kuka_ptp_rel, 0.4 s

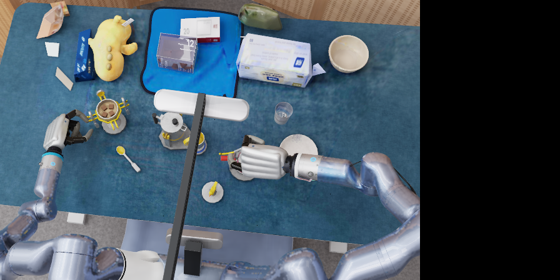R joints 34 -42 38 -107 23 -49 182, 318 -116 273, 36 7 -93, -21 98 0, 101, tips -21 69 139, -27 162 136, -27 82 75, -44 82 67, -61 88 57. L joints 1 -93 -43 -74 89 33 -22, 418 364 60, 49 -86 -11, 87 49 0, 26, tips 31 94 113, 58 122 134, 54 83 87, 90 89 99, 80 91 59. Camera -82 -48 1505, 32 3 -95, 11 -99 0

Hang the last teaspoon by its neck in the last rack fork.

R: GRIP(104.2)
L: PTP_REL {A1 2.66, A2 5.23, A3 -1.00, A4 -5.70, A5 -1.24, A6 -1.40, A7 0.16}
L: GRIP(33.0)
